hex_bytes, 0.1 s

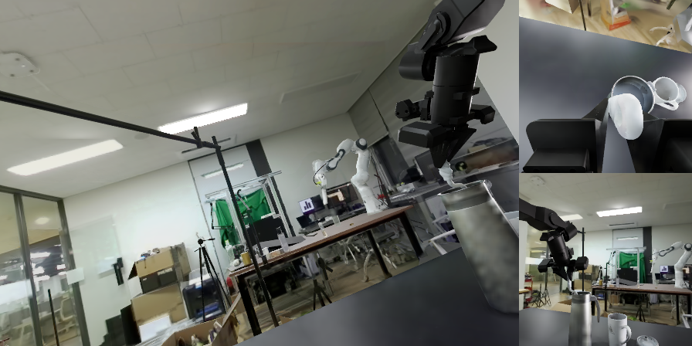R 373 -1 475, -12 79 60, 96 -6 27, 10. Camera 292, 7 -20 98, 94 34 0

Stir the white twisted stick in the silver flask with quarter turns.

8138048137937F38C9FFF
